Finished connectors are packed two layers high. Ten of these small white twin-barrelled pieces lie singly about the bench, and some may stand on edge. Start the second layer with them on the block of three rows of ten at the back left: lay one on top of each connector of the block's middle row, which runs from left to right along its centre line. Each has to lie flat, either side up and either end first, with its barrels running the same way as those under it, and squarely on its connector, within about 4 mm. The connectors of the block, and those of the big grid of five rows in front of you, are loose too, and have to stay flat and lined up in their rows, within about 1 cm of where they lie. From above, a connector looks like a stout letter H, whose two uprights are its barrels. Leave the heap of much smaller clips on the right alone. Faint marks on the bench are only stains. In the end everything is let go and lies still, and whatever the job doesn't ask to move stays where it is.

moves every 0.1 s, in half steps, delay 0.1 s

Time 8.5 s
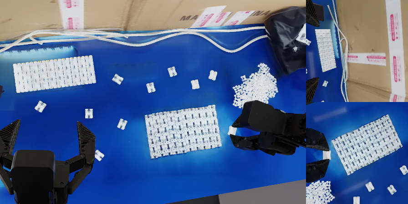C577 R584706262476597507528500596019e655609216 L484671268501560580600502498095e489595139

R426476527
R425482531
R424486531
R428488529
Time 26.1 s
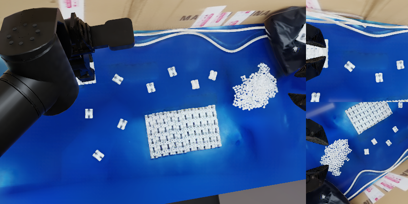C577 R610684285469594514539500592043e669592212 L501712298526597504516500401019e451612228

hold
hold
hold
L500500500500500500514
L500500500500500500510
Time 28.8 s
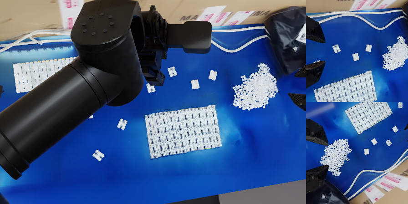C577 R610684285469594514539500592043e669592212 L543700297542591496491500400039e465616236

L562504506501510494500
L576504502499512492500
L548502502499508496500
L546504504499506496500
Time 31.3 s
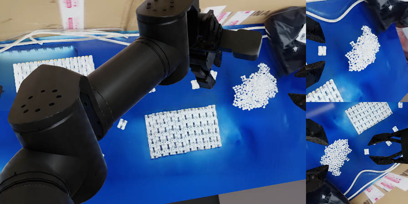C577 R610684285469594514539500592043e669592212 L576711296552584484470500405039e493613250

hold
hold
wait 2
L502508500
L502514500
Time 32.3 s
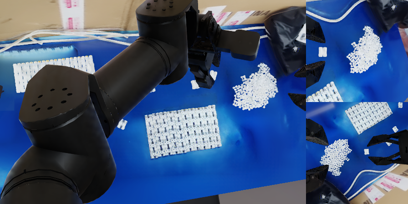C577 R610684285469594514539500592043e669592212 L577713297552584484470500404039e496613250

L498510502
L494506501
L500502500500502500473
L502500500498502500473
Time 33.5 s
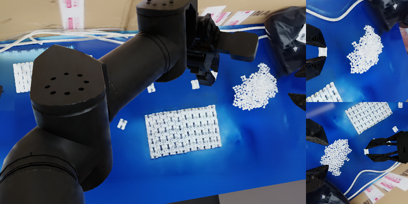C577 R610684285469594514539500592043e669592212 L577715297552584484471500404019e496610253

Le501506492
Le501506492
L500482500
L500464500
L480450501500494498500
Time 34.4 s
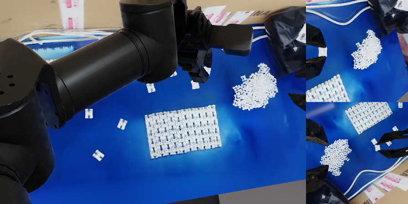C577 R610684285469594514539500592044e669592212 L567704297553584488477500403019e478609252

L429486501500488500500
L428490495498490500500
L428492497498490500500
L426496497500488500500
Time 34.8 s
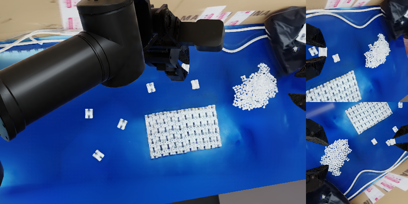C577 R610684285469594514539500592044e669592212 L553701297554584492485500401019e464607248

L428498497500488500500e449498461
L426498495498490500500
L428500497498490500500
L428502497500490500500
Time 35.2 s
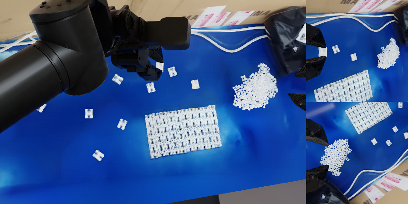C577 R610684285469594514539500592044e669592212 L538700297554584496492500400019e453605241

L428502497500490500500
L426504495498490500500
L428506497500488500500
L428508497500488500500
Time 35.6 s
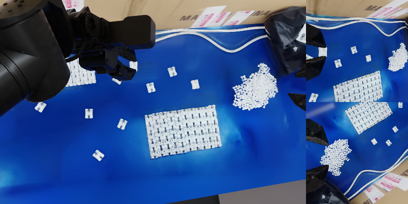C577 R610684285469594514539500592044e669592212 L523700297554584500499500400019e445602236

L428512495498490498500
L426514499498488500500
L422516498498488502500e480498467
L456510496500492500500e489502476
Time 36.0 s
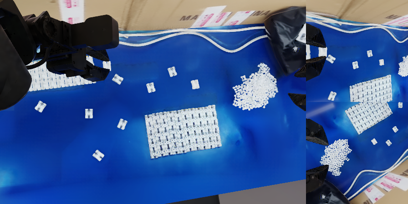C577 R610684285469594514539500592044e669592212 L509702297554584504507500400019e440600231

L464520495500492500500
L466524496500492498500
L458528497498490500500
L466522496498492502500
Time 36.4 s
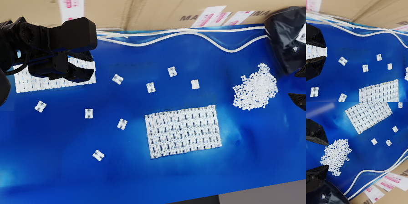C577 R610684285469594514539500592044e669592212 L501705297554584507512501401019e439600227

L474516497500494500500
L480514497500494500500
L484510496
L496510498
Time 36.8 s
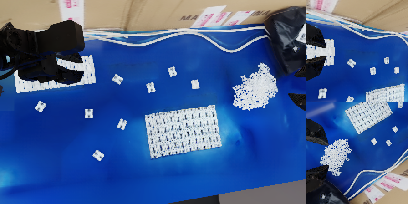C577 R610684285469594514539500592044e669592212 L496708297553584509516501401019e438601226

L500514498
L504516499
L504512497
L504512497
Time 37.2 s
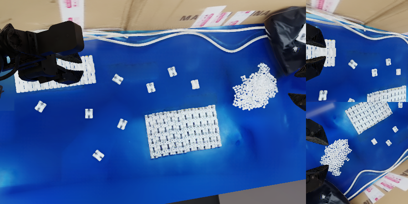C577 R610684285469594514539500592044e669592212 L496710297553584510517501401019e439602227

L508512497
L506510497
L503506494
L499504494
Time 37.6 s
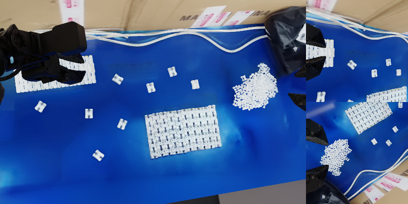C577 R610684285469594514539500592044e669592212 L497711298553584510517501401019e440603227

L501504494
L501504496
L501504496
L501502496
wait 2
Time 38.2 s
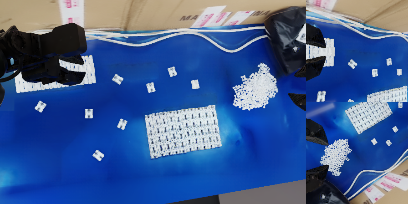C577 R610684285469594514539500592044e669592212 L497712297553584509517500401019e441603227

hold
hold
L498500500500500500514
L498500500500500500510
L500500500500500500507
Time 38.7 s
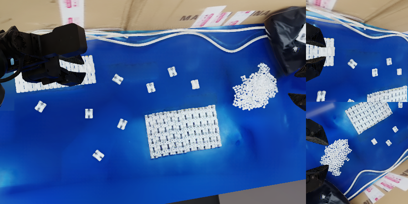C577 R610684285469594514539500592044e669592212 L497712297553584509517500401024e440603227

hold
hold
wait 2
L500484500
L500468500
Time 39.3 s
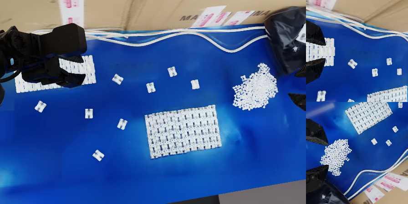C577 R610684285469594514539500592044e669592212 L497711297553584509517500401028e440602227

L522456501499500504512
L546450504499500508512
L570456503501500506509
L575470499501500506500
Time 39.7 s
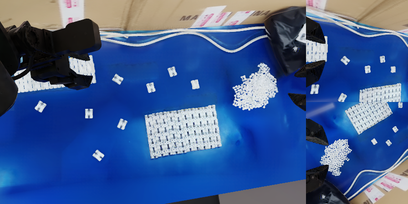C577 R610684285469594514539500592044e669592212 L502704296549587508518499402037e438600227

L577480494499502508500
L577484498499502508500
L577486500501500506500
L577488498501500506500e542530519
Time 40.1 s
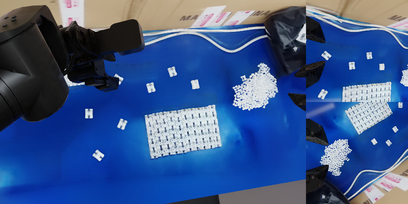C577 R610684285469594514539500592044e669592212 L516701295544590508518499402039e443603231

L577492496499502506500e550532522
L581496494498500504500
L577498496499500506500
L577498496499500506500
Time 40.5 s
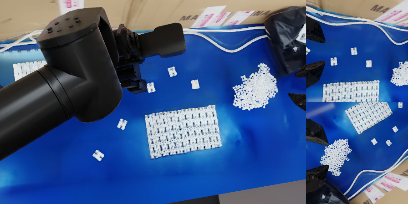C577 R610684285469594514539500592044e669592212 L531701293539592507519499402039e453609236

L577500496499500506500
L573504497501500508500
L571508497499500508500
L571510497499500508500
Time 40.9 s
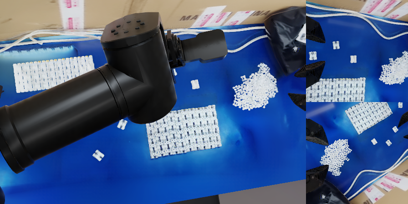C577 R610684285469594514539500592044e669592212 L546702292534594506519500402039e466613241

L563510500499500508500
L544506500
L528514504501500504500
L522520503501498506500
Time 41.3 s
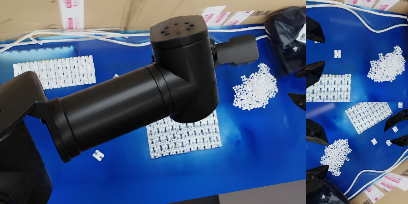C577 R610684285469594514539500592044e669592212 L557704291530595506519500402039e478615245

L525518497
L521516497499500504500
L514514500
L514510500
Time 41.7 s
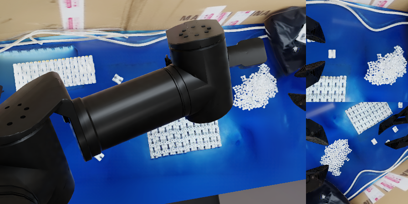C577 R610684285469594514539500592044e669592212 L561708291527596506520500402039e484616245

L510510501500500502500
L512510498
L514510500500500502500
L510508499
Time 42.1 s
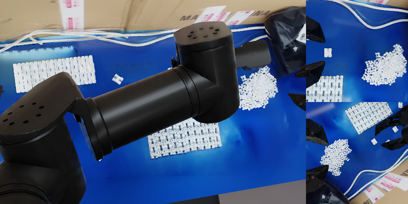C577 R610684285469594514539500592044e669592212 L563710291526596505520500402039e488616246

L506504501
hold
hold
hold
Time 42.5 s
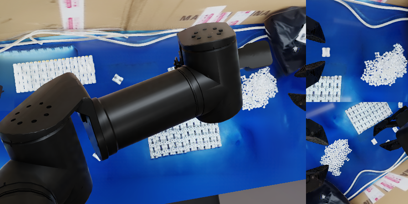C577 R610684285469594514539500592044e669592212 L564711291525597505520500402039e490616246

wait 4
L502506500
L504512501
L502516498500498502500
L502514496
L502514496
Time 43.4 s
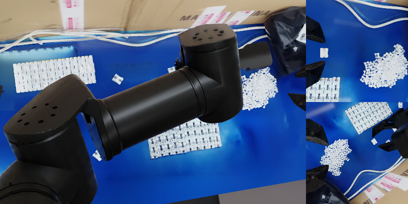C577 R610684285469594514539500592044e669592212 L565713291525597506520501402039e491617245

L500514498
L498510500
hold
L500500500498500500473
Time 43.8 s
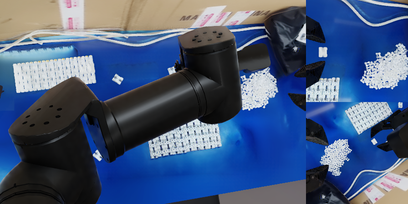C577 R610684285469594514539500592044e669592212 L565715291525597506520501402039e492617245

L500500498500500500473
L500498500500500500480
L500500500500500500492
L498502500500500500494
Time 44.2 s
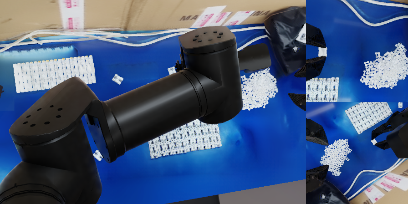C577 R610684285469594514539500592044e669592212 L565715291525597506520500402019e492617245

L498500500500500500494
L500500500500500500494
L500500500500500500504
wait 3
L500482500
L500464500
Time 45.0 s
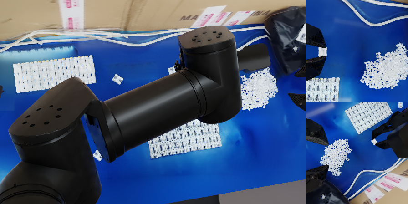C577 R610684285469594514539500592044e669592212 L565714291525597505520500402019e491617245

L479448505
L457442509
L436456512
L434470512
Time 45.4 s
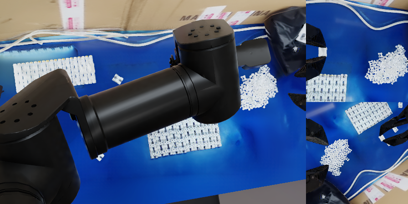C577 R610684285469594514539500592044e669592212 L559705290525597505520500402019e484615246

L428480509500502500500
L453484508
L450488510
L441490505
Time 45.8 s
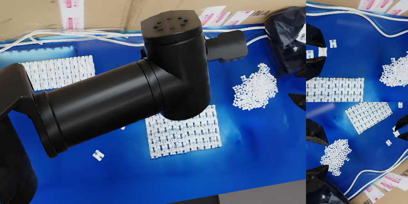C577 R610684285469594514539500592044e669592212 L547702292525597505519500402019e472613246

L422492510
L453492508
L452494510
L443494507
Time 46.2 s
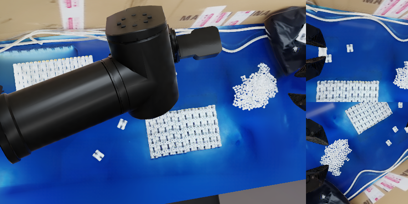C577 R610684285469594514539500592044e669592212 L535701292525597505519500402019e462610244

L422496510
L449496508
L451498508500502500500
L441500507
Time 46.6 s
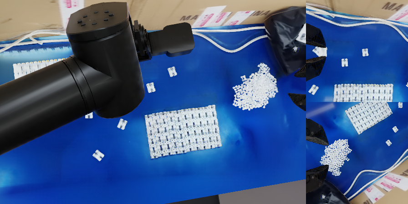C577 R610684285469594514539500592044e669592212 L523701293525597505519500402019e454606241

L420502510
L447502505
L449504508
L440508509
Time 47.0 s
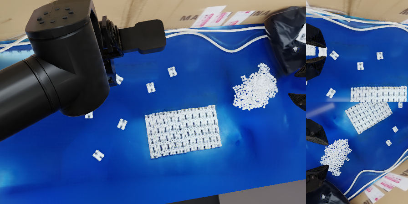C577 R610684285469594514539500592044e669592212 L512701294525597504517500402019e446602237

L420512510502500500500
L447506507
L455516504
L463524503
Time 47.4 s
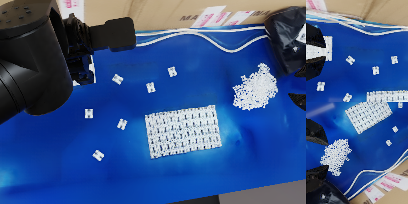C577 R610684285469594514539500592044e669592212 L500703295526597505517501401019e441599234

L456526500
L466520502
L472518500
L476514499
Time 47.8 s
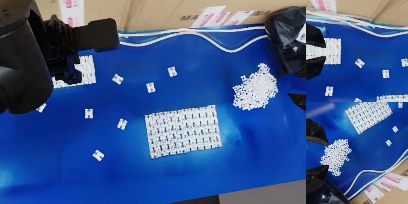C577 R610684285469594514539500592044e669592212 L494707296526596505517501401019e440599233

L484510498
L494510499
L500514500
L504516499
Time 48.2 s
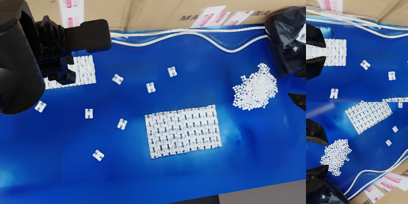C577 R610684285469594514539500592044e669592212 L491709296525597505517501402019e440599232

L504510499
L506508499
L508510501
L506508499
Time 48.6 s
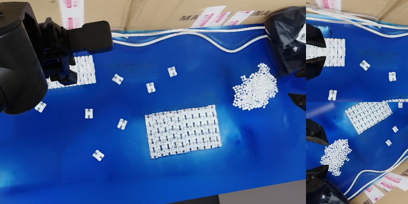C577 R610684285469594514539500592044e669592212 L492711296525597505517501402019e441600233

L502504498
hold
hold
L504502501
L504502501
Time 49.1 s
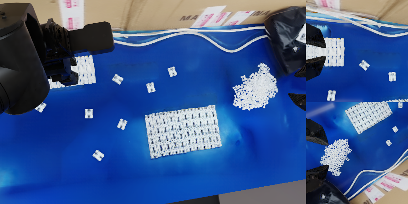C577 R610684285469594514539500592044e669592212 L493712296525597505517501401019e442601233

hold
hold
hold
hold
L500500500500502500514
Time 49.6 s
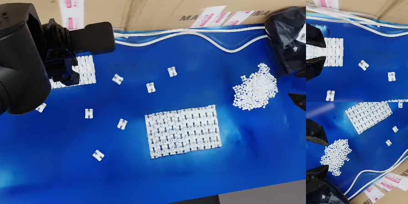C577 R610684285469594514539500592044e669592212 L493712296525597505517501401019e442601233

L500500500500502500510
L500500500498500500507
hold
L501498504
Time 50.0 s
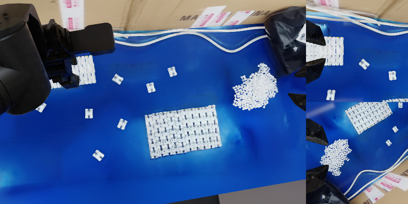C577 R610684285469594514539500592044e669592212 L493713296525597504517500401028e442601233

hold
hold
L500484500
L500468500
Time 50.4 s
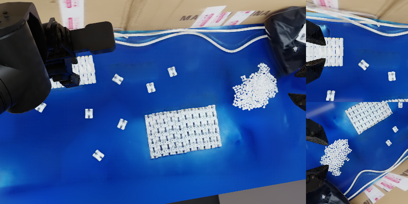C577 R610684285469594514539500592044e669592212 L493712296525597504517500401028e442601233

L522456503502498500512
L546452506502494500512
L570464505502496498509
L578476508502496498500
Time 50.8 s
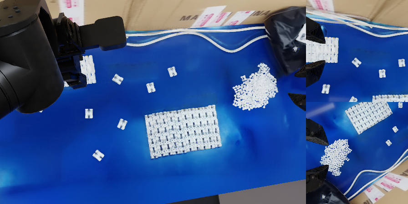C577 R610684285469594514539500592044e669592212 L498705296524597505519500402037e442600234

L576484504
L576488504500496498500
L576492506
L578494504500496498500
